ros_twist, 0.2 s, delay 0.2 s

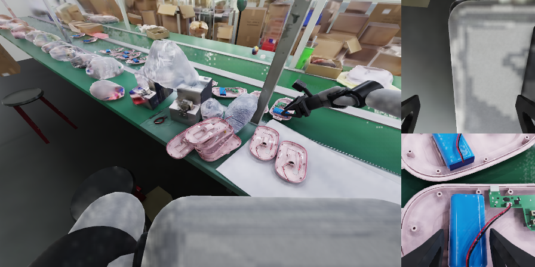R 590 -324 14, 42 55 -72, 80 -60 0, 41. L 146 200 -449, 5 2 -100, -2 -100 -2, 89. Base. Camera 61 62 413, 69 1 -72, 1 -100 0

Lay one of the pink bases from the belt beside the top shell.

right_twist: {linear: {x: 0.002, y: 0.001, z: 0.000}, angular: {x: 0.00, y: 0.00, z: 0.00}}
right_gripper: {position: 0.015}
left_twist: {linear: {x: 0.000, y: 0.000, z: 0.000}, angular: {x: 0.00, y: 0.00, z: 0.00}}
left_gripper: {position: 0.089}
cmd_vel: {linear: {x: 0.000, y: 0.000}, angular: {z: 0.00}}
